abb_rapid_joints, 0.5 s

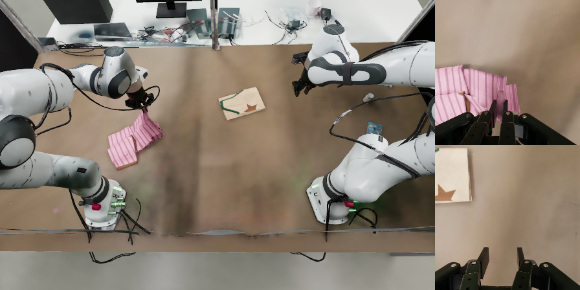R joints 63 -19 -48 -143 -19 129 13, 429 -418 210, 1 0 -100, 26 -97 0, 44. L joints -8 -17 -20 -150 -9 133 -40, 367 339 185, -1 0 -100, 31 -95 0, 12. Camera -267 -25 1099, 43 1 -90, -1 -100 -2
T_ROB_R: MoveAbsJ [62.9,-19.4,-47.9,-143.4,-18.9,129.3,12.9], vmax, fine, tool0;
T_ROB_R: g_MoveTo 43.5;
T_ROB_L: MoveAbsJ [-8.3,-16.6,-20.1,-149.6,-8.7,132.9,-39.6], vmax, fine, tool0;
T_ROB_L: g_MoveTo 11.6;

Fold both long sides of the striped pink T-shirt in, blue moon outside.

T_ROB_R: g_MoveTo 42.9;
T_ROB_L: MoveAbsJ [-14.2,-29.0,-19.9,-137.9,-9.8,110.0,-31.8], vmax, fine, tool0;
T_ROB_L: g_MoveTo 0.0;
